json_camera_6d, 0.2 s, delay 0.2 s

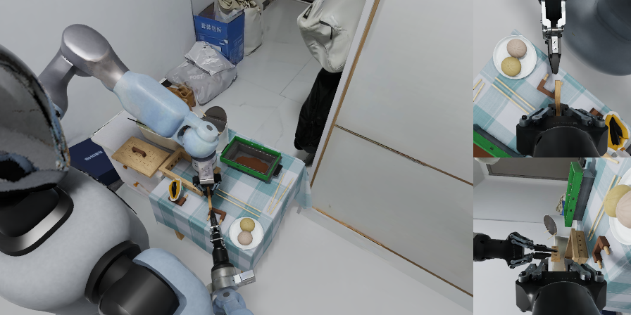R -79 194 978, -21 -76 61, 7 61 79, 31. L -96 136 1020, 0 63 78, -99 11 -9, 9. Camera 1001, 0 -62 -78
{"right": {"position": [-0.079, 0.194, 0.978], "rotation": [0.975, -0.209, 0.070, 0.075, 0.613, 0.787], "gripper": 0.031}, "left": {"position": [-0.096, 0.136, 1.020], "rotation": [0.141, 0.771, -0.621, -0.990, 0.111, -0.088], "gripper": 0.009}}

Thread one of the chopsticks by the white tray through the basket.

{"right": {"position": [-0.048, 0.187, 0.985], "rotation": [0.871, -0.491, -0.032, 0.313, 0.503, 0.806], "gripper": 0.032}, "left": {"position": [-0.120, 0.109, 1.054], "rotation": [0.089, 0.778, -0.622, -0.996, 0.067, -0.060], "gripper": 0.000}}
